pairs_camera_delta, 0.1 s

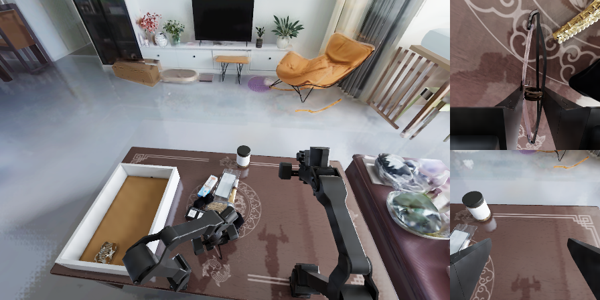R 300 74 751, 5 -11 99, 100 5 -5, 86. L -39 415 808, 1 69 72, 93 -27 24, 17. Camera 888, -1 -70 -72

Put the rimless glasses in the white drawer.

R: position x=+0 y=+0 z=+0 rotation rx=+0.1 ry=+0.0 rz=-0.1 | L: position x=-1 y=-9 z=-8 rotation rx=+0.2 ry=+0.1 rz=-0.1 grip=-17
